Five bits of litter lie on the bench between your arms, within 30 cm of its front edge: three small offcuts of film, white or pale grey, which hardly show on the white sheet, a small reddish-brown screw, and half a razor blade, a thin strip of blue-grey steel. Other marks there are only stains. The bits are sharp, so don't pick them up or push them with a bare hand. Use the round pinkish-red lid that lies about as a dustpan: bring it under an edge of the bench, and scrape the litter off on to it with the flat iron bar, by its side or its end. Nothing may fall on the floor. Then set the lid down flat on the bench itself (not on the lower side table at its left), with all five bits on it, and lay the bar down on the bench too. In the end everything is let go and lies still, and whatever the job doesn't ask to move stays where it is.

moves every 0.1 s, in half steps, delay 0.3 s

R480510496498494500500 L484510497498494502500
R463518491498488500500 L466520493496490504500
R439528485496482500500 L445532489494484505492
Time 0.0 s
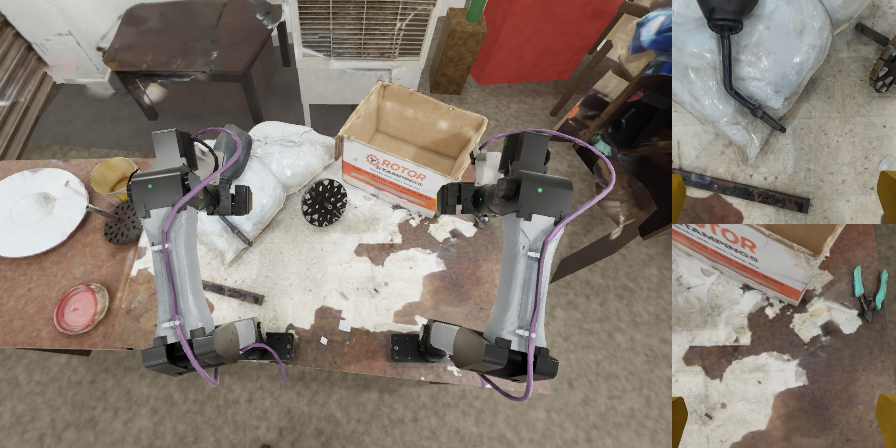C562 R575648342497587549600503501093 L440653343501588547600500498093

R425524480500480498500 L429536488493480509492
R425518480504480498500 L427532490493480511500
R429518480504482498494 L425532490495482512495
R431520482504484498494 L423534490493482511495
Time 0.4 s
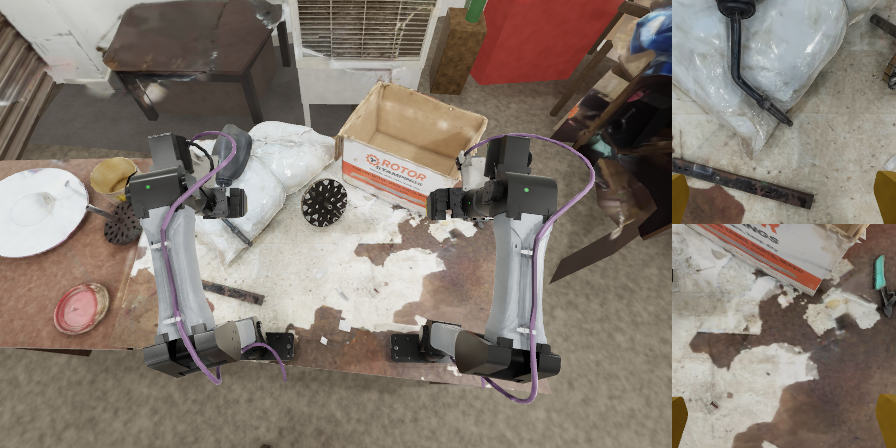C562 R568654340492590544599504509093 L435657342498590543600500504088

R427522484502482498500 L419540489491482511500
R453512490504490498500 L442526495495488510500
R452512492504492498500 L442528495493488509494
R447514490504490498500 L436532495493486511494
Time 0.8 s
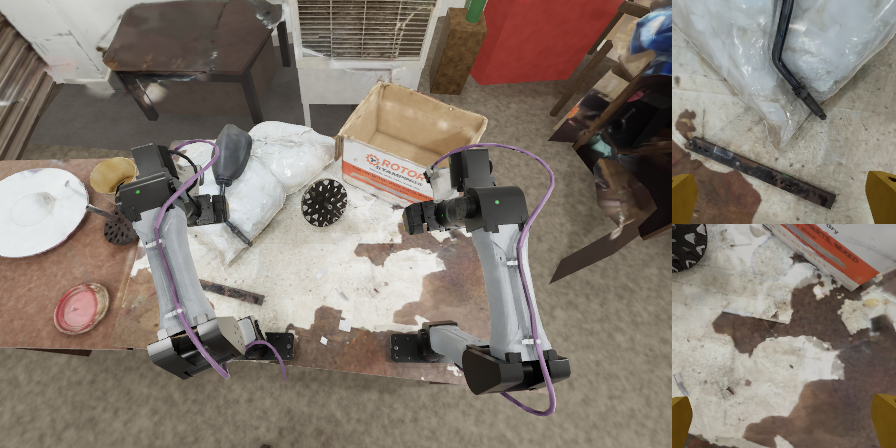C562 R555659337487591540597504523088 L424663339490592538599504516081

R429522484504482498500 L423540490489482511500
R451512488504488500500 L440532493491488509500
R455512490506490500493 L438530493491488509494
R447514492506490500493 L435532491491486509494
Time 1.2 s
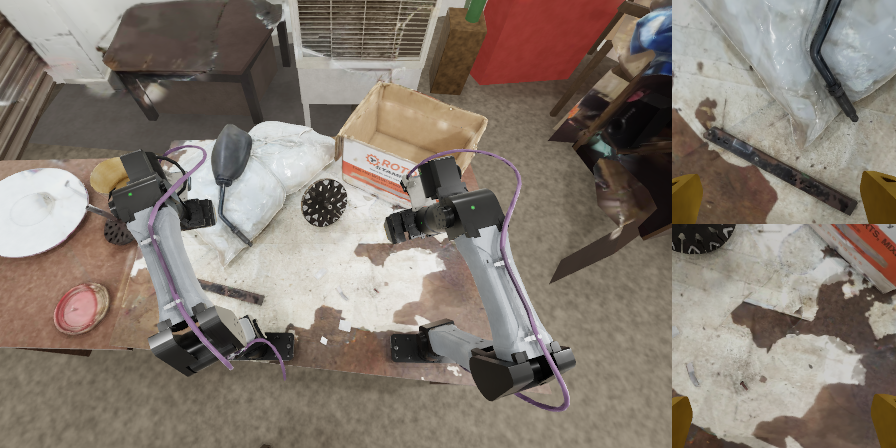C562 R545664334484592536594503533088 L415668338483593533597509524076

R429524486502484498500 L421540485489482509500
R447514490502488500500 L441534489489486507500
R450518496502490500500 L441532491489486507494
R444528495500488498500 L437532489489486509494
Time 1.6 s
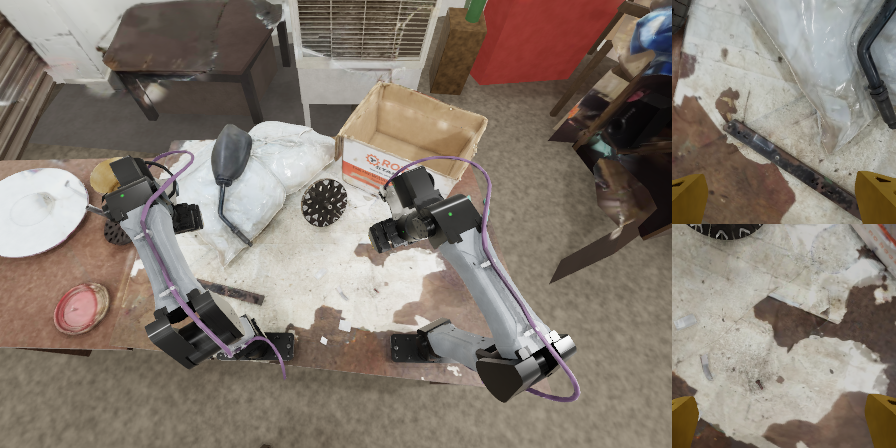C562 R535668331481592534591503542082 L406673336478594527594513532070

R427538490498482496500 L421540483487482509500
R444528495500488498500 L439534487489486507500
R446524498500488498494 L439534487489486507495
R440524495502488498494 L435534487489484507495
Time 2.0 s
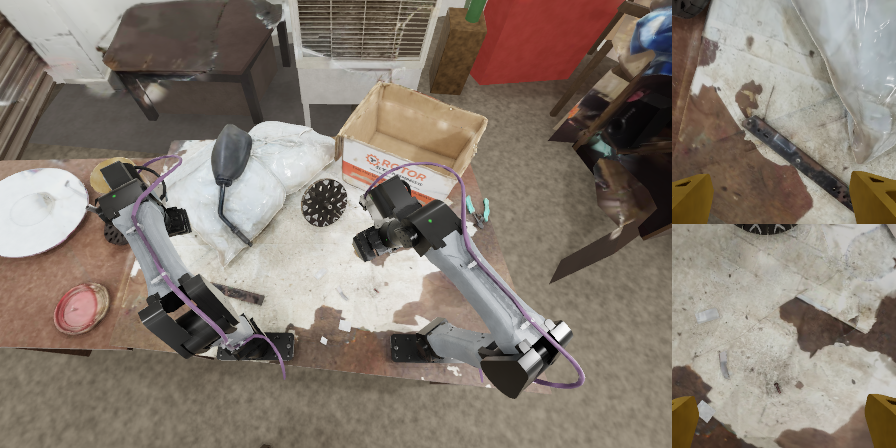C562 R526672329478593531586503551082 L397678335474594520590517539065

R425534490500482496500 L421542481485480507500
R442526493500486498500 L439532485488486505500
R446526496500488498500 L437528487489486507494
R440528493500486498500 L431520486491484509494
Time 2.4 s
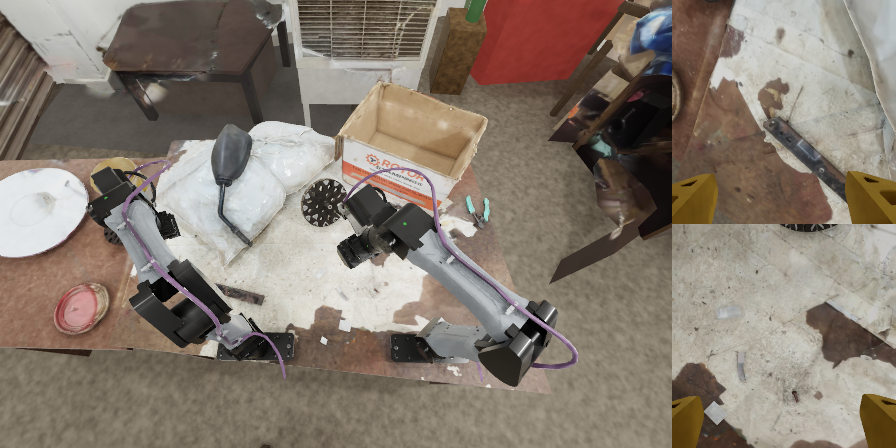C562 R516677326477594527580503559076 L388684333470595512587521545061

R423536488498480496500 L417526485489480509500
R441526491500484496500 L433516488491484509500
R438520495500486498494 L431516490491484509494
R432514494502484502494 L429514488491482509494
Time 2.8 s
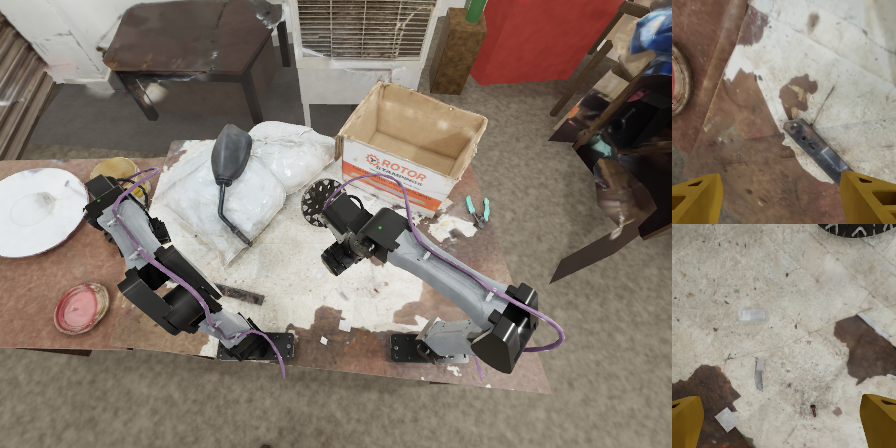C562 R506682324476594523574503567076 L379691330469595503583525550055

R414520491502478500500 L413524487489478509500
R430510496504484502500 L433518486491480507500
R428506496504482504500 L435520485489480507494
R424506496504480504500 L431518482489480507494
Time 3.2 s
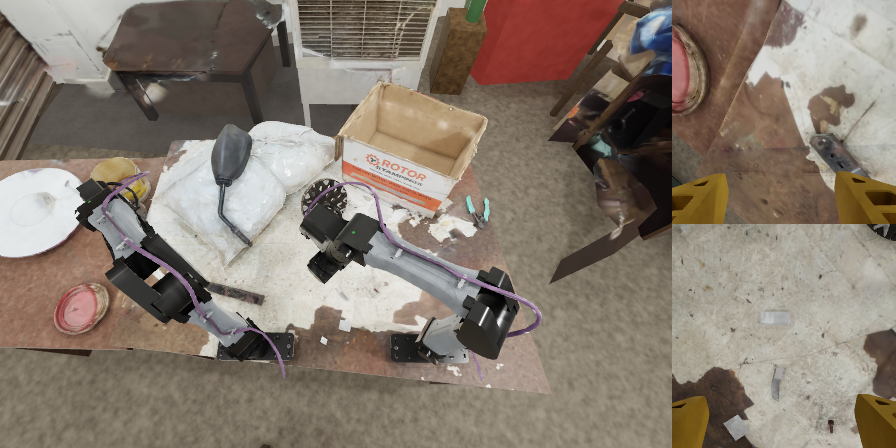C562 R498689321478596518568502573071 L370696329468595496579529554050

R408514490502476502500 L417526481487476509500
R426512492502480502500 L438522479490480505500
R429512490500478502494 L440524477488478505494
R425512488500476502494 L434522478488478505494
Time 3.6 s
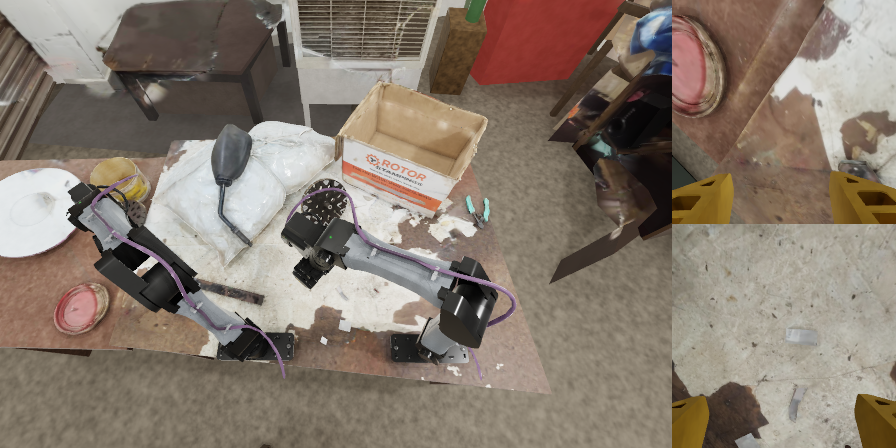C562 R488693319478596515562502579071 L360701328467594488574534558044

R407518484500472502500 L422528478486476505500
R427514484500476500500 L446526473486480501500
R431518482498476500500 L453530466484480499495
R427516484498476500500 L451530466482478497495
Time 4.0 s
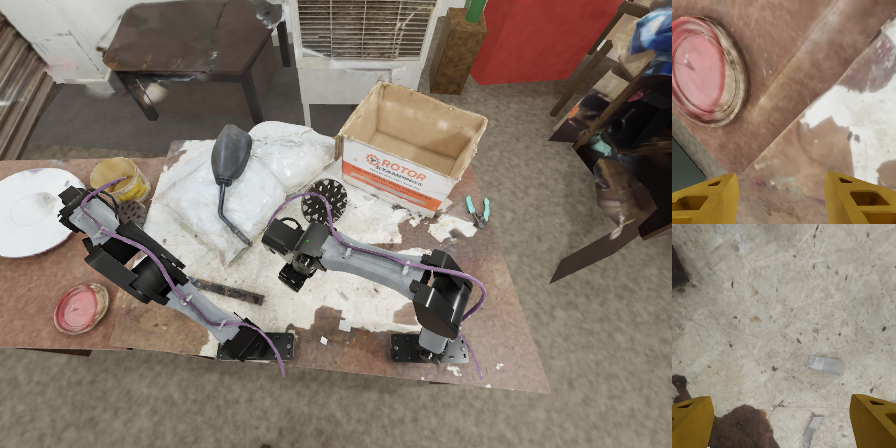C562 R478698318479597513554501584066 L350706327465592482568538562039

R411522481496472500500 L435534467480476498500
R434520478496476498500 L455530464482478497500
R438524475496476496494 L469538457481480492494
R438524475496474496494 L475538458481482492494
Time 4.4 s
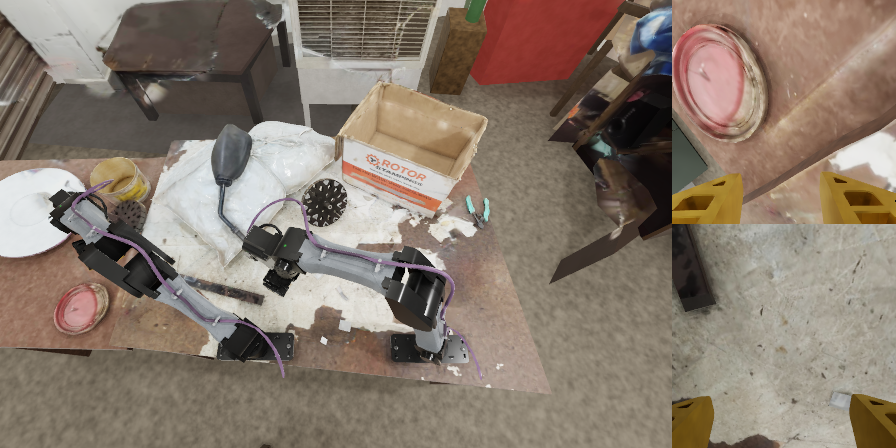C562 R467702317478597511545500589066 L339711326465590476563542566034

R424528474497472494500 L463542465482482495500
R448526474495476494500 L479538464484484495500
R464534471495482492500 L493542461487488493495
R478534472493486491500 L503540462487490493495
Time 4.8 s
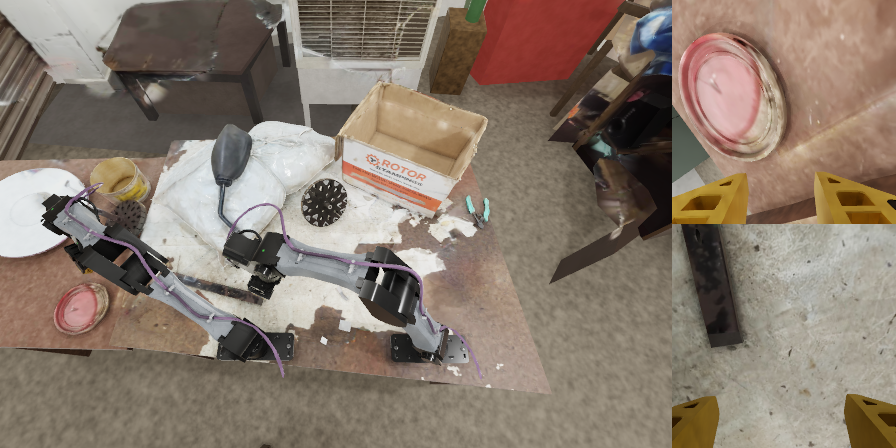C562 R455706315477597509536500593060 L331716325466589469558546568029

R474534474495488494500 L501542468489492493500
R474534474495490494500 L501550468491492493500
R482524476496490496500 L500546472490492495500
R484520481496492496500 L500538474492494497500
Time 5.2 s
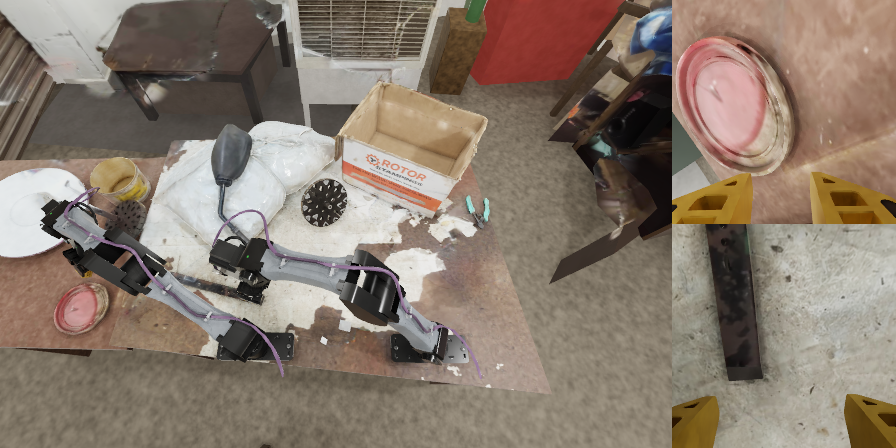C562 R448711313478597507529500596060 L328721323468588465556547568025

R485516483496494498500 L500536476492494497500
R483518483496494498500 L500538476492494497500
R483520483496496498500 L500536476494494498500
R481520482 L500540474492494495500
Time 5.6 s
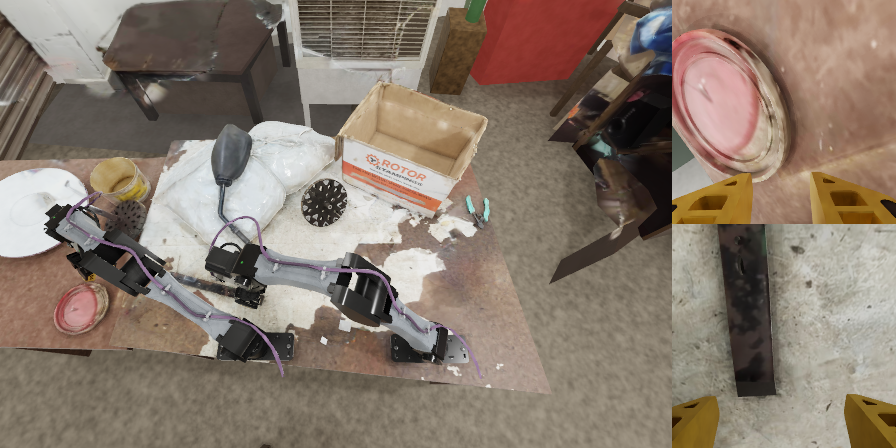C562 R447715311480598506527500596060 L328725321470588464556547568025

R479518484 L502542474492494495500
R481514486 L502534476492494495500
R483508489 L502528478492496495500
R485504491 L504524476492496495500
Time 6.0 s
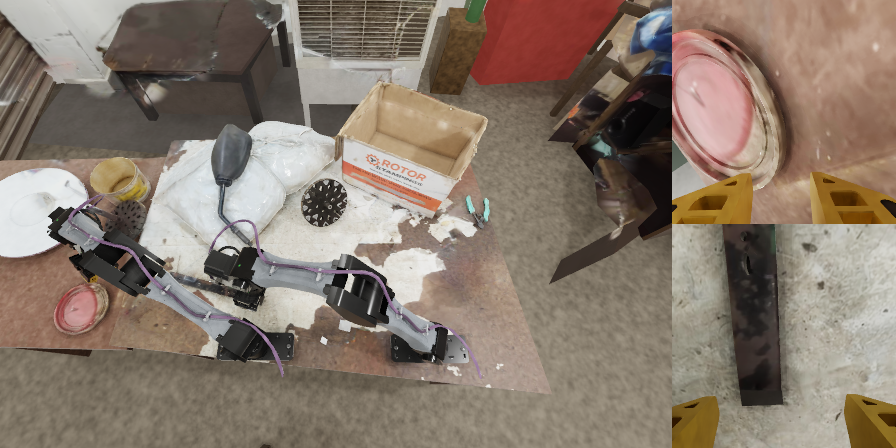C562 R446718309482598505526500597060 L328728321470588463556547568025

R487504493 L504524476492496495500
R487504493 L506522476492496495500
R487504491 L506522476492496495500
R487504491 L506520476492496495500
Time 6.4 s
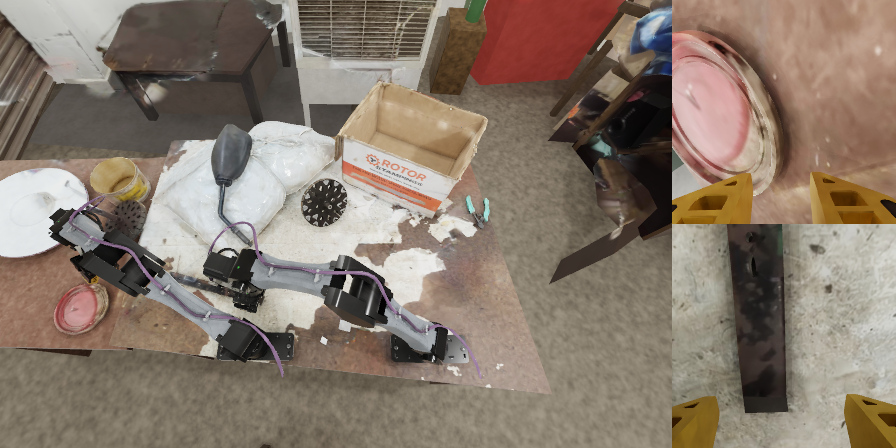C562 R445719309482598505526500597060 L327729321470588464555547568025

R487504491 L504518478492496495500
R487504491 L504516478492496495500
R487504491 L504516478492496495500
R487504491 L504516478492496495500
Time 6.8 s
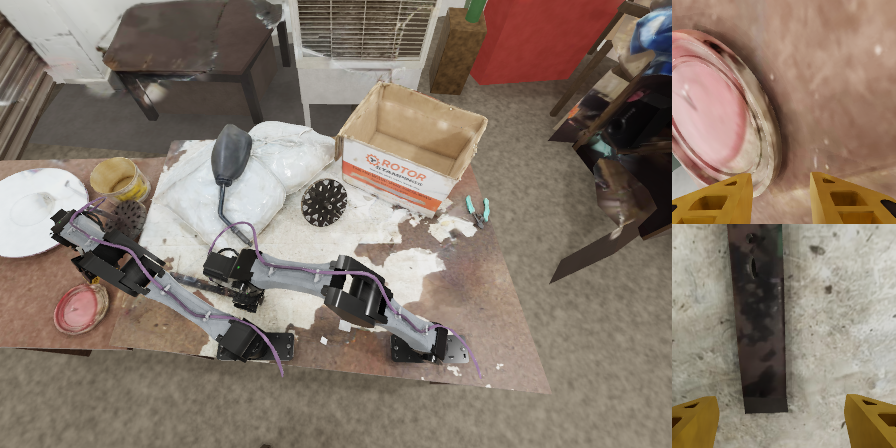C562 R445719309481598505526500597060 L327730321470588463555547568025

R491504491 L504516478492496495500
R497502494 L502514480494496498500
R500502496 L501510484494496498500
L503510486494496498500
L503510486496496498500
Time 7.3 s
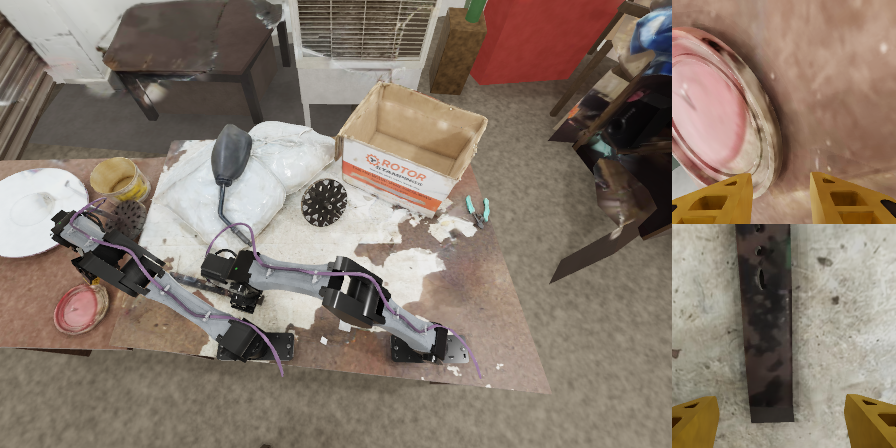C562 R443719308481598505525500597060 L327731320470588463555548568025

L503510486496496498500
L503510486496496498500
L503510486496496498500
L503510486
L503510486
L503508490
L504506494
L504504496
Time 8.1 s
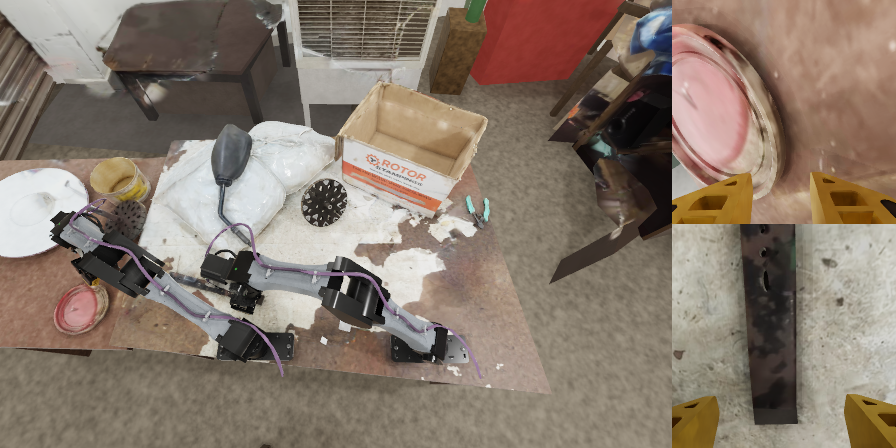C562 R443719308480598504525501597060 L327731319470588462555548569025

L504502498
L504500498
L504500498
R500508498 L501510490
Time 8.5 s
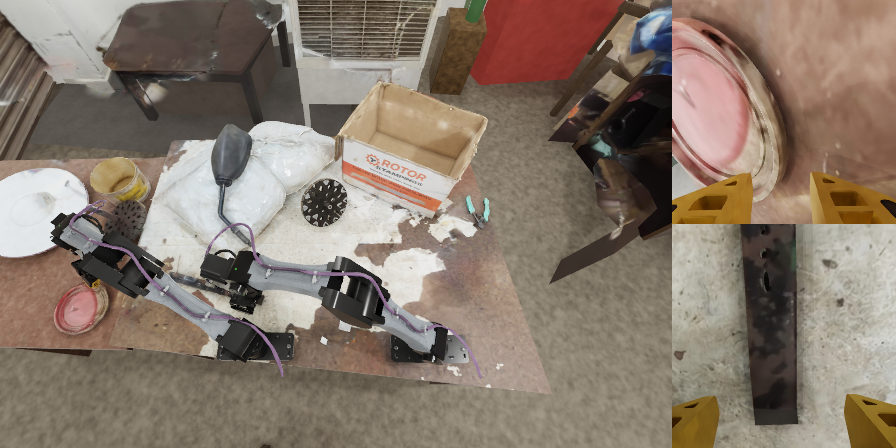C562 R443719308480598504525501597060 L327732318471588461554548569025

R500516496 L497518484
R498524496 L494524479498500498495
R500528494 L492526479498502498495
R501528492 L491524485
R501524492 L495518492
R501526492 L496518496
R502530494 L496518496498506498500
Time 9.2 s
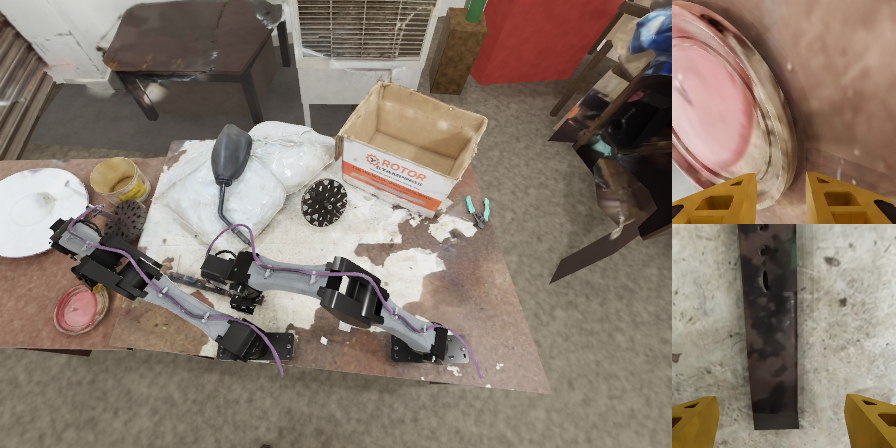C562 R443721308481598504526501597060 L326734315472588460553548570020

R504530494 L496518496498504498500
R506532495 L497520494
R506532495 L497520494498504498500
R504526494 L498514496498506498500
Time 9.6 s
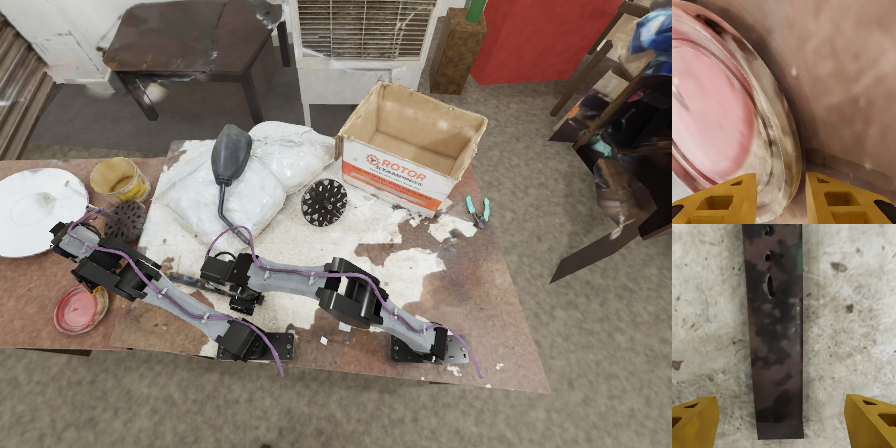C562 R442722307480598504525501597060 L326736314472588461553548570020

R504524494 L500510498498506498500
R504520496 L502508500496506496500
R504518496 L502508500498506496500
R506518497 L502508500498506496500
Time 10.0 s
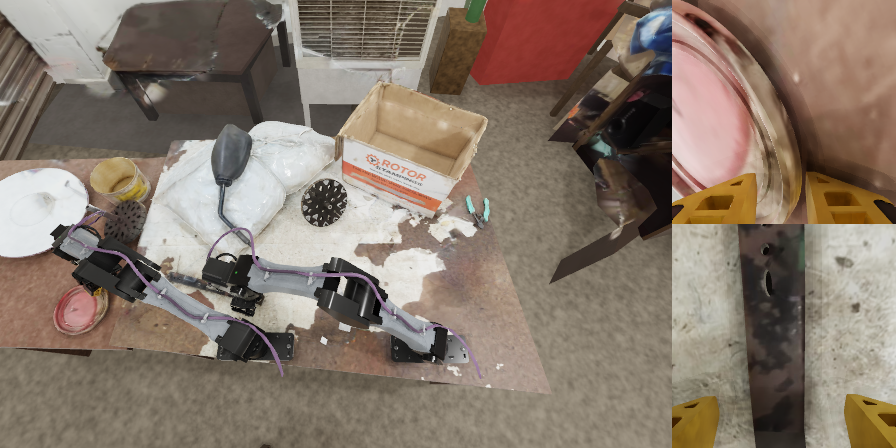C562 R442724307481598504526501597060 L325738313472587461552549570020

R506518497 L502508500498506498500
R506518495 L502508500498504496500
R506518497 L502508500498504496500
R506518495 L502508500498504496500
R506518495 L500506502
R506518495 L500506502
R506518495 L500508502
R506518495 L500506502
R506518495 L500506502
R506514497 L500508502
R502508498 L500508502
L500508502
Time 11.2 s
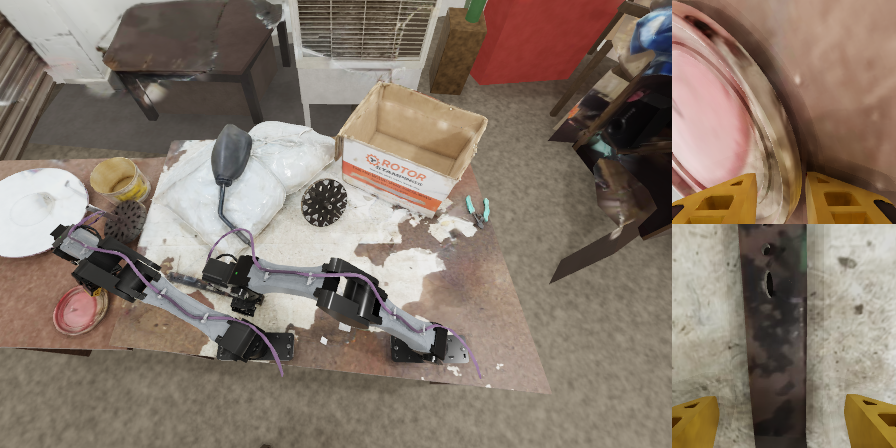C562 R443725307481598504525501597060 L325738313471587460552549570020

L500506502
L500508502
L500506502
L500506502
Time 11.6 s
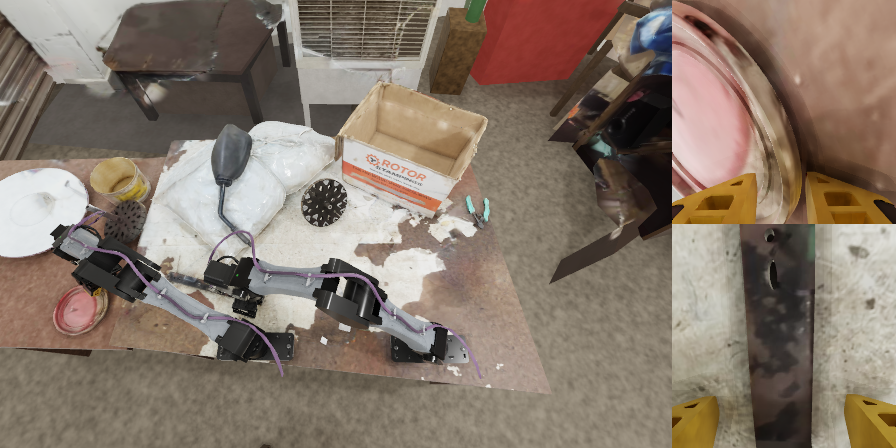C562 R443726306481598503525501597060 L325738313471587460552549570020

L500506502
L500506502
L500506502
L500506502
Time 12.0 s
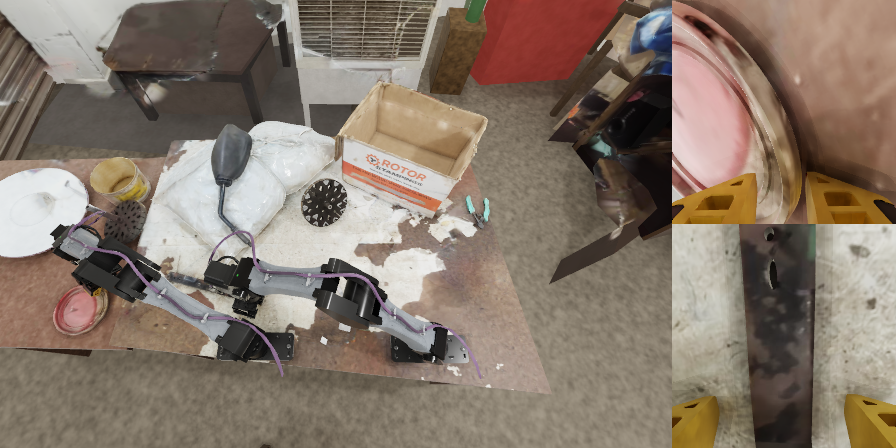C562 R443726306481598503525501597060 L325738313471587460553549570020

L502506500
L502506500
L504506500
R500496502500500500460 L504506500500500498480
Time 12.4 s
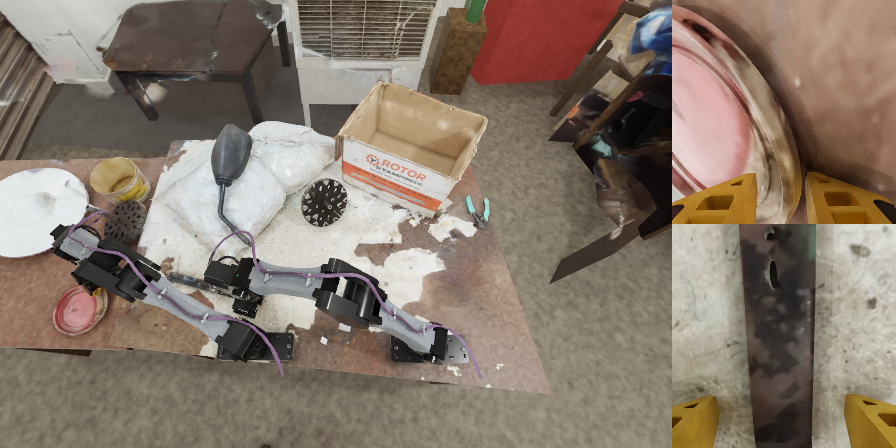C562 R443727306481598503525501597060 L324738313471587460553549569020

R500496500500498500460 L504506500500500498480
R500496500500500500460 L502502502502500500491
R500496500500500500472 L502502502502500498491
R500496500500500500472 L502502502502500498491
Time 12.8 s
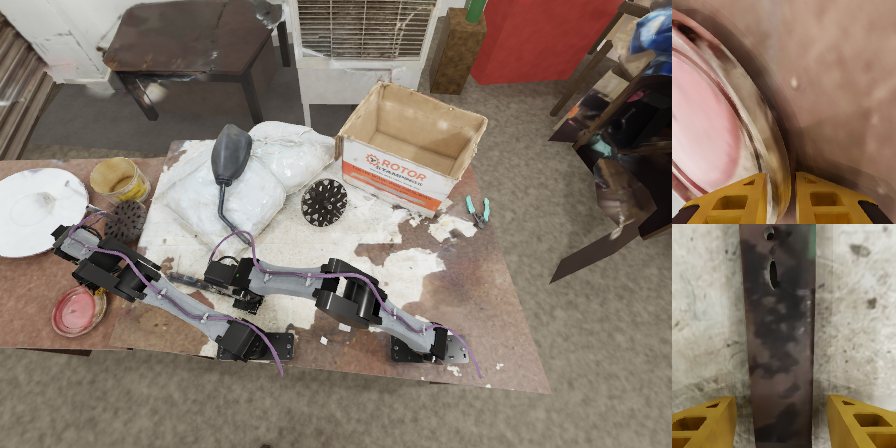C562 R443727306481598504525501597035 L324738313471587460554549568010

R500496500500500500472
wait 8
R508480501500500504490 L502494500
R518462501502500506490 L502488500
R544452498 L504482500
R567440495 L504474502
R562434499502498506490 L506470502
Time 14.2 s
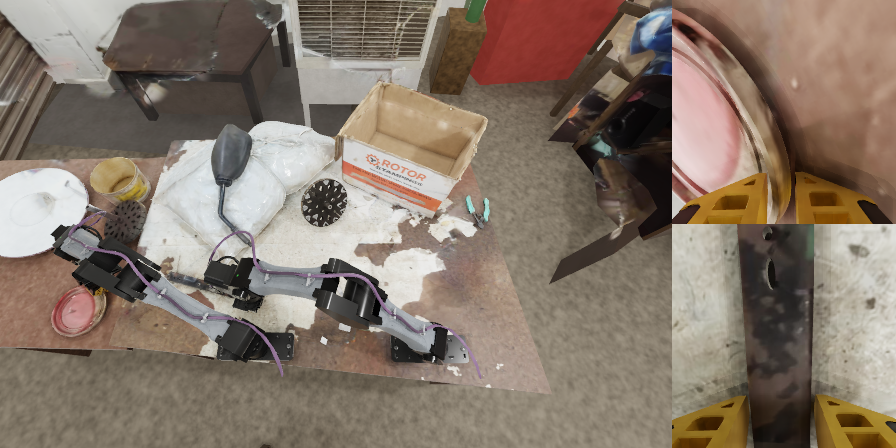C562 R443726306481598504525501597029 L324738313471587460554549568009

R566430501501498508490 L508462503
R566430501503498512490 L510456503500502502491
R572428504503498512490 L512450503
R570430508505498516490 L516442503
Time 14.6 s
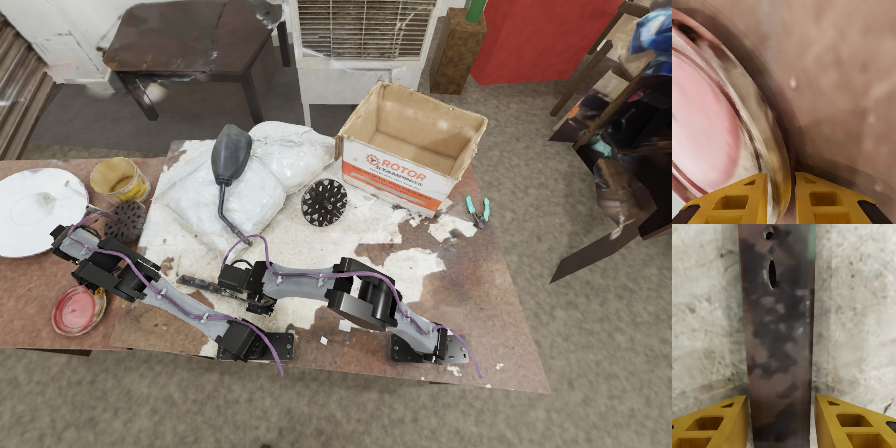C562 R454726303484599503525501597029 L325738313472588461555548569009

R563436511505500518490 L518434505498504502491
R561440509506498521490 L520428506
R531440513506498523490 L517428507
R527442512506498523490 L515420507500504504491
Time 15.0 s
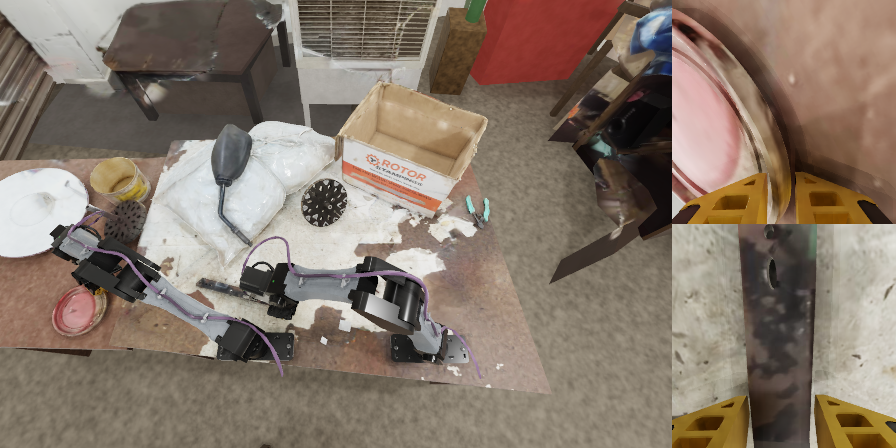C562 R470724301488599502525501597029 L325738313473588461555548569009

R531444513506498525490 L513414507500504506491
R549444512506498525490 L513408509501504508491
R529444514508498525490 L509412509499504510491
R525446514508502525490 L511410511499504510491
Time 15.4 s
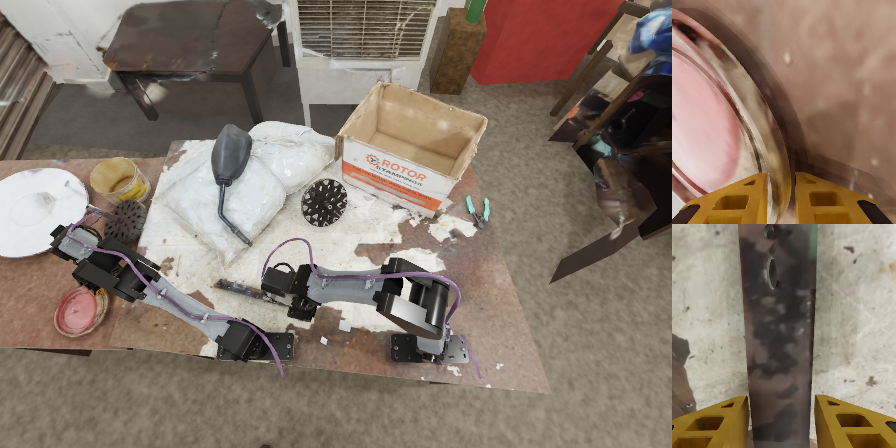C562 R482723299489599501526502597029 L327737313475588460556547568009

R525448512508504527490 L513410513499506510491
R543448512510508527490 L515408513499506510491
R523448516510506527490 L513412513499506510491
R521450518510512527490 L513410513499506510491
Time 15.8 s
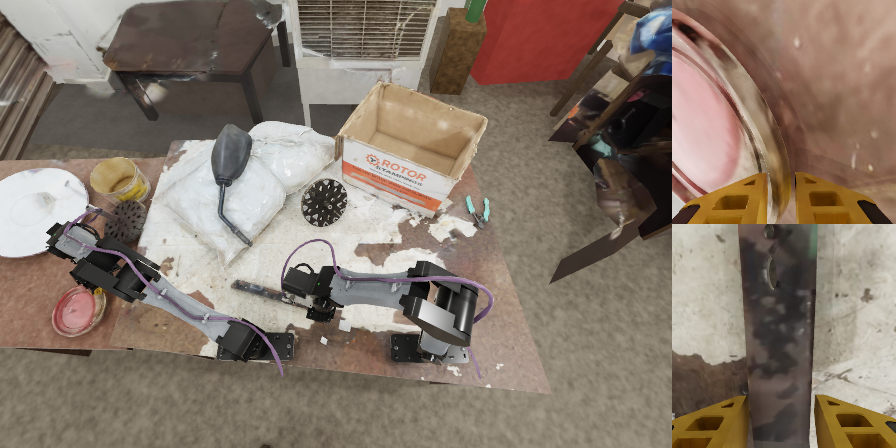C562 R495722298490599501527502596029 L328733313475589461557546568009

R527454518510518525490 L517412511499506510491
R547458516510526523490 L521410510499506510491
R529458518510522521490 L519416510499506510491
R531460519510524519490 L519414512499506510491
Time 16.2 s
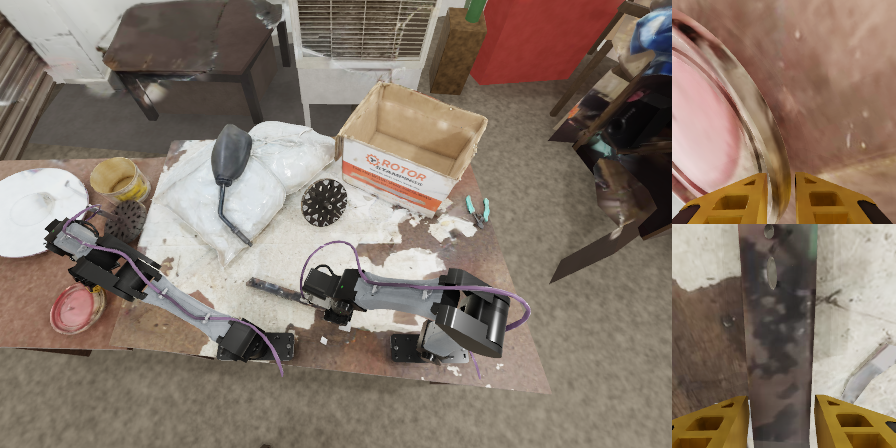C562 R505721297488599502532502595029 L329730313475589461557546568009

R541464517510528519490 L521416512499506510491
R561466515511534517490 L527416512499506510491
R543466516511528515490 L523420510499506510491
R543470518511532513490 L527416512501508510491
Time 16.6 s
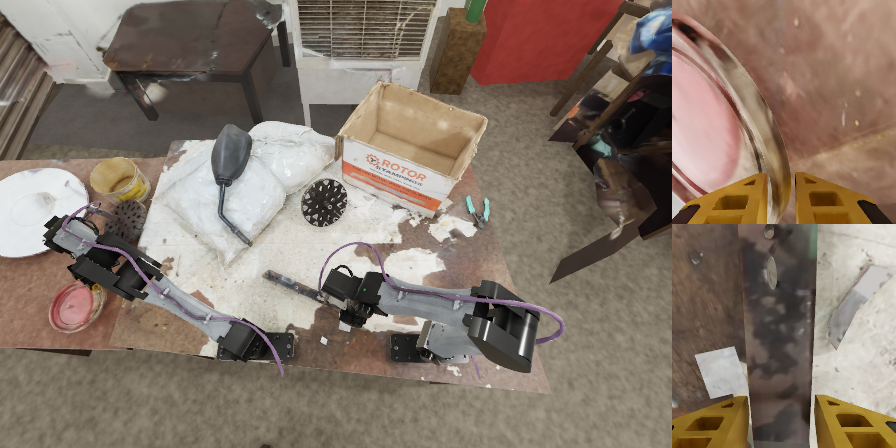C562 R515720296486599504541502591029 L331726314474589461558546567009

R549472518511540513490 L533414511501508510491
R539474519511534513490 L529420510501508510491
R535474519513540511490 L533420515501508512491
R524476520513542509490 L539422515501510512491
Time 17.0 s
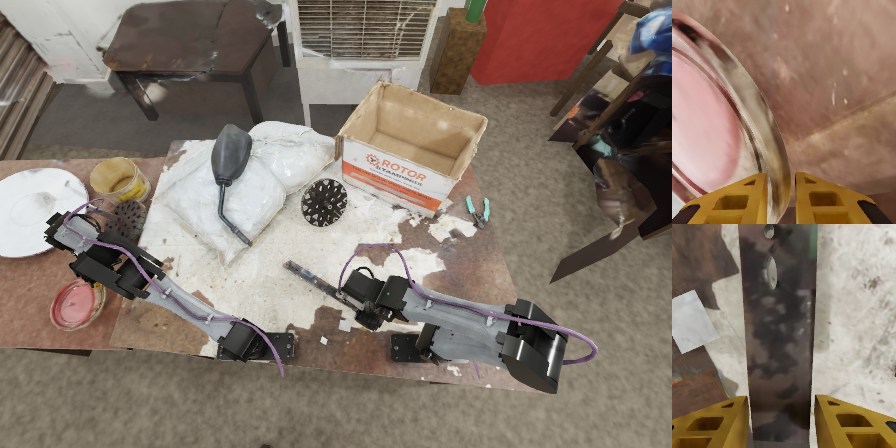C562 R526719295486599506554503584029 L335724314475589461559546566009

R522478520513552509490 L549426514501510512491
R520478524515558509490 L549426516503510516491
R518478526515562507490 L545428520505510518491
R518478526515562507490 L545432520506510519491
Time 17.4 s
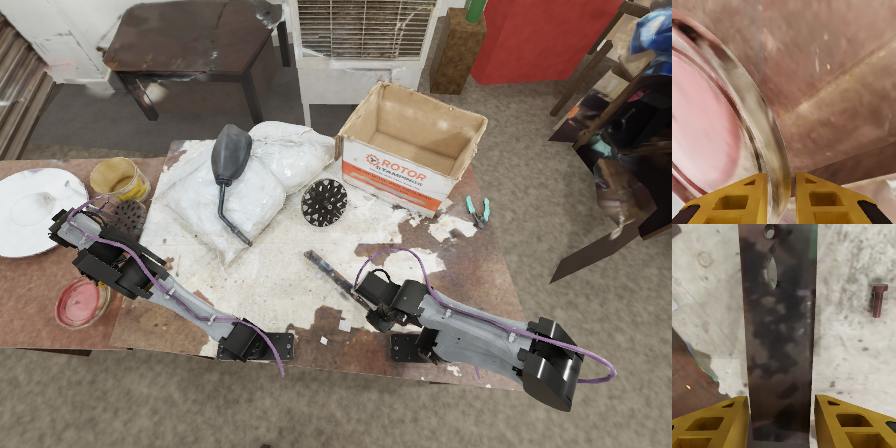C562 R533719294487599509568503573029 L341720315476589461562545564009

R518478526517562507490 L543434520506510519491
R520478526517562507490 L545436518506508519491
R518480524518562505490 L545438518506508519491
R516482523518562505490 L545440518506508519491
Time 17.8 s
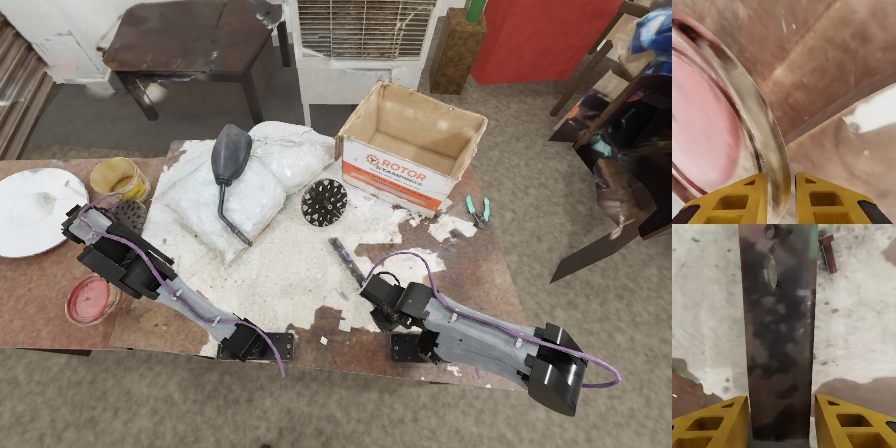C562 R537719294492599512586501551029 L350718316474589462566545560009

R510484519520562504490 L547442516506506519491
R507484517520562502490 L547442514506506519491
R501486516520562502490 L547444514508504519491
R499486516520564500490 L547444512508504519491
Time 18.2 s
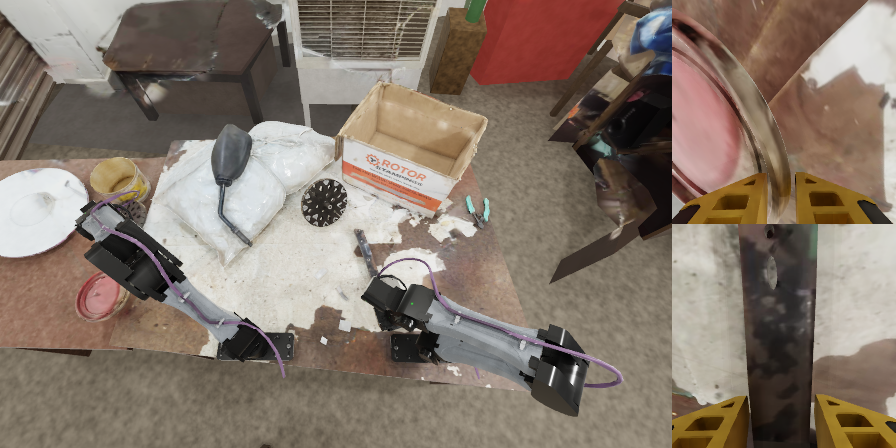C562 R540719293495599514597501526029 L358715317473589463569545556009

R493486517520566500490 L547446512508504519491
R488484519522566502490 L549448512508504519491
R482482523524564504490 L547450512507504517491
R478480522522558506490 L541452509507504517491
